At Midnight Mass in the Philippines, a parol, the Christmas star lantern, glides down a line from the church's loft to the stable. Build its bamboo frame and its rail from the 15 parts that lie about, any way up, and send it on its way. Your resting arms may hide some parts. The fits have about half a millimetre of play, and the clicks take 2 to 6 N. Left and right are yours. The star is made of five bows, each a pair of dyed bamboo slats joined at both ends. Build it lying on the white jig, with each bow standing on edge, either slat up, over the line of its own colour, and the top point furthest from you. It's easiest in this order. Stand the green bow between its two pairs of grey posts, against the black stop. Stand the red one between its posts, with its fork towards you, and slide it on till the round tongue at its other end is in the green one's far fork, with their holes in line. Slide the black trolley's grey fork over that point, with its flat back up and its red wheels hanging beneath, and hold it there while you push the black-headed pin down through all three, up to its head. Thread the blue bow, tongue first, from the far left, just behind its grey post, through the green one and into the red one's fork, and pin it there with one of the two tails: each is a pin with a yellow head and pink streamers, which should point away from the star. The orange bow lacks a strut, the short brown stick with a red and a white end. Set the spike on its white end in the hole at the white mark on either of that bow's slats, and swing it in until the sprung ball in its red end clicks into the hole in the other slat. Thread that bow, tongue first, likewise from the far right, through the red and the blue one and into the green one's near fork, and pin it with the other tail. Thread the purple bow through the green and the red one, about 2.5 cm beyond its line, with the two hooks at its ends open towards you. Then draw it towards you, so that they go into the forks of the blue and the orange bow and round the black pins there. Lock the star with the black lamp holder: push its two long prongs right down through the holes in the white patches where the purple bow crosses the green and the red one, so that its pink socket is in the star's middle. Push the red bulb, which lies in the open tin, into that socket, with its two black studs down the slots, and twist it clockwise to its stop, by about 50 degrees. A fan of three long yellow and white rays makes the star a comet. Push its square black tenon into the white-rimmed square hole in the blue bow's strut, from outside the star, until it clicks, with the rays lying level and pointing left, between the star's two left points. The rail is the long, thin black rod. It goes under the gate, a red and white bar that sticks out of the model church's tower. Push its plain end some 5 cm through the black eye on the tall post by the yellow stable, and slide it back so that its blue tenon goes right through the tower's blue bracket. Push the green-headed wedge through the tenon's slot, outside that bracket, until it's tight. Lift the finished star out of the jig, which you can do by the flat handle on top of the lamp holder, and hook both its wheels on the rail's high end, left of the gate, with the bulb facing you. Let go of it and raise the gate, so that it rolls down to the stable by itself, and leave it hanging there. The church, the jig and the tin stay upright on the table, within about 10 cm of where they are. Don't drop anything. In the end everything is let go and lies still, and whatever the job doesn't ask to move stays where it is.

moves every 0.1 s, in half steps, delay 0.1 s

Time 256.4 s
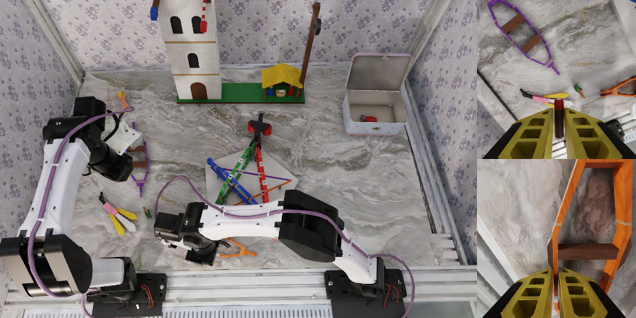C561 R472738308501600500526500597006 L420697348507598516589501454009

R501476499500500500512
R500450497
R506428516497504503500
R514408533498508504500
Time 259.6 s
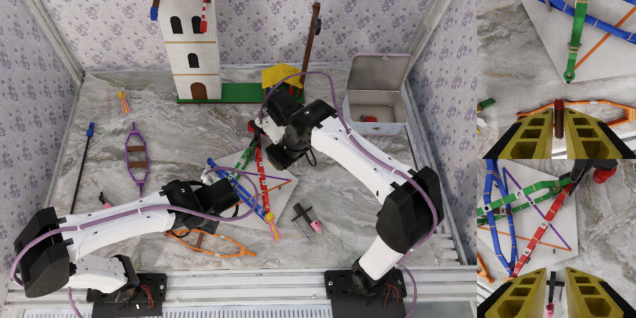C561 R524702359486597518578500562018 L472719325500594535593513466009

R568452500507508510500 L545520478525484480492
R564452496509508510500 L539518486524482478492
R567454490509510510500 L535524484524482476492
R584454491509514510500 L535534470524484476492
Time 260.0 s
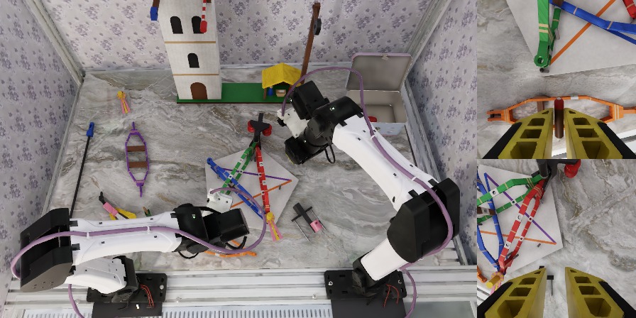C561 R535698361486597522584500554018 L477724318506591541595508469009

R564454493511510509500 L529524481519486480492
R563456486511508509500 L523518501516486482492
R566460480511510509500 L518516516515486486492
R577458478512514508500 L511524515513490491492
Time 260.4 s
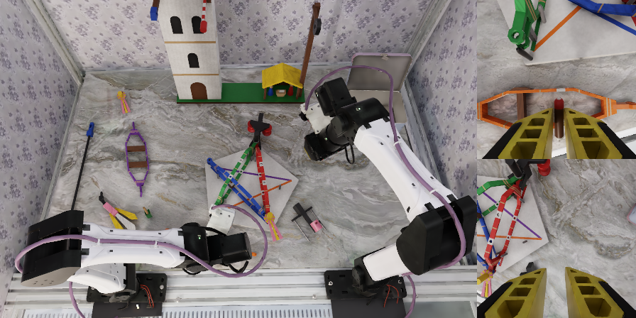C561 R547695362486595528589500545018 L480729314510589544596503473009

R562458481512510508500 L509520513513494493492
R548462478511506506500 L508508512512496492492
R539470478510504505500 L511498512512496492492
R539474475510504505500 L508494512512496495492
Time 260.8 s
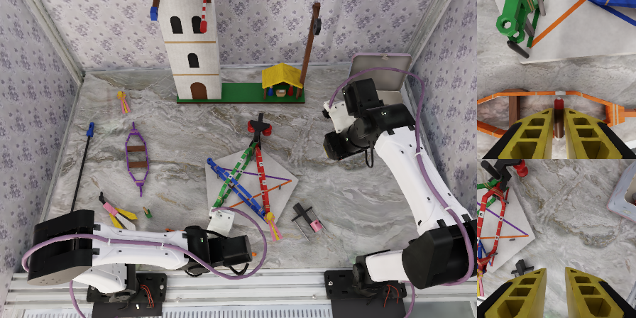C561 R557692361489594533594499535018 L480732314510589545596502474009

R535470476510504505500 L505494512512496495492
R528470477510502505500 L504494510510498496492
R521472481510500505500 L504494510511498498492
R516476479507498505500 L502496509509498498492
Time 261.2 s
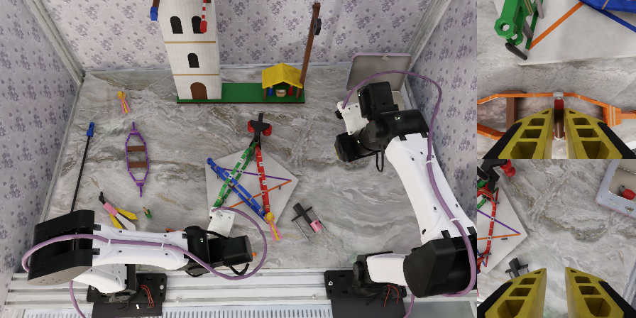C561 R562691359491593535595498530018 L481732314511588547597502474009

R515476481507498505500 L501498507507498499492
R516474482508498506500 L500500506
R515474481510498505500
R511476482508496503500
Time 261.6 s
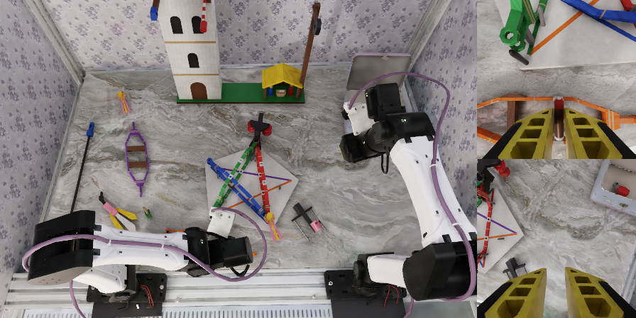C561 R565690359491593536596498527018 L481731315511586550597502475009

R502476485507494505500
R499478487507494505500
R499480487507494505500
R498480486507494505500
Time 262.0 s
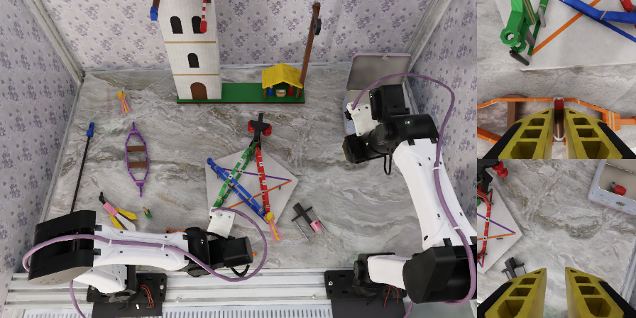C561 R566690358491593537596498527018 L481732315511586550597502475009

R499480487507494505500
R498480489506496503500
R498488491
R497496497
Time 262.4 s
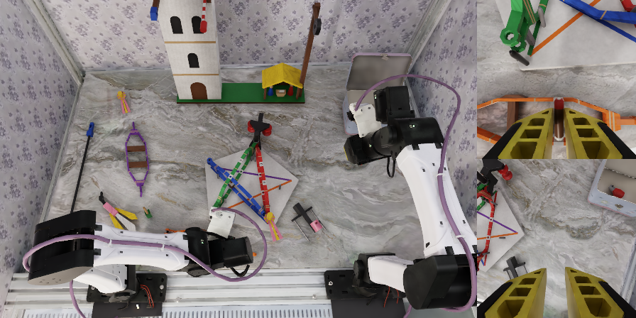C561 R566688357489591539596499529018 L481732315511586550597502475009

hold
R500496503
R500496503
R500496503
R500496503
R500496503
R500496503
R500496503
R500496503
R501496501
hold
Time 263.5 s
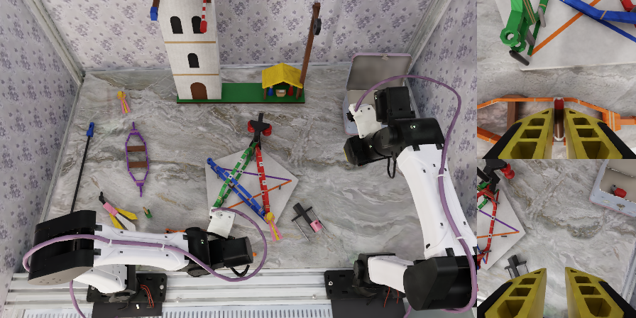C561 R566687356489591539596499529018 L481732315511586550597502475009

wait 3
L499506499
L499512501
L499512501
L500514500500500497492
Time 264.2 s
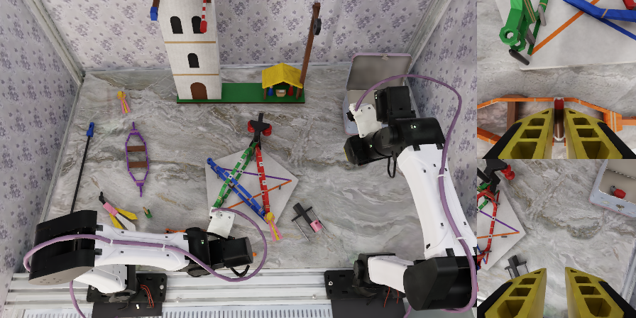C561 R566687356489591539596499529018 L481733315510586550597503475009

L501516501
L503514503
L504508502
L506502503
